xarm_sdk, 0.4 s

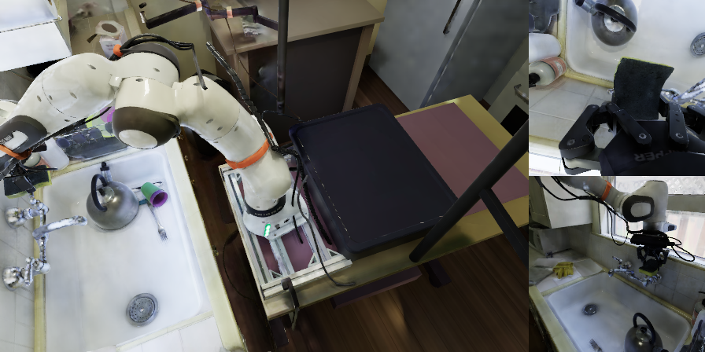R 657 -244 240, 9 -2 -100, -30 95 -4, 57. Camera 169 523 1079, -19 -54 -82, -95 33 0
arm.set_servo_cartesian([656.7, -244.3, 240.2, -177.6, 4.6, -162.5])
arm.set_gripper_position(592)

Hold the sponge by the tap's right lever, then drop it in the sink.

arm.set_servo_cartesian([597.7, -239.2, 237.9, -177.5, 4.7, -162.4])
arm.set_gripper_position(174)
